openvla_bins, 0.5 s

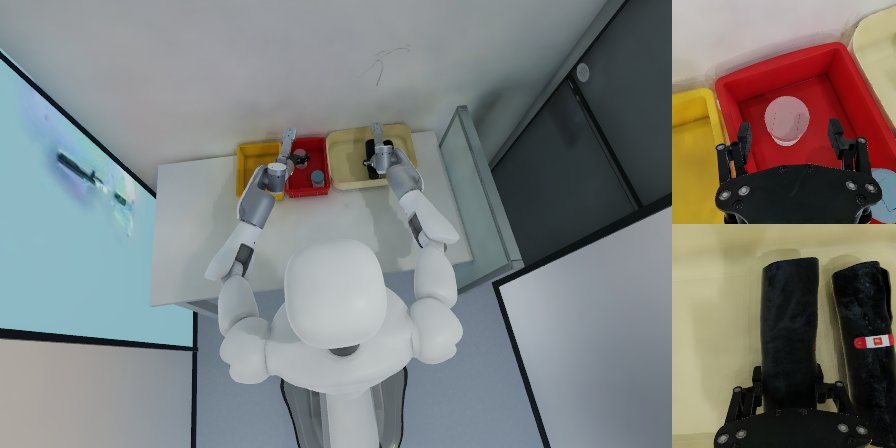R 151 -251 1386, -4 -14 99, 100 -9 3, 44. L -152 -270 1312, 16 -48 86, 98 18 -8, 69. Camera 1242, -1 -37 -93

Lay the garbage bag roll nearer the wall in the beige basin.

127 125 128 130 127 129 0 128 128 128 128 128 128 255
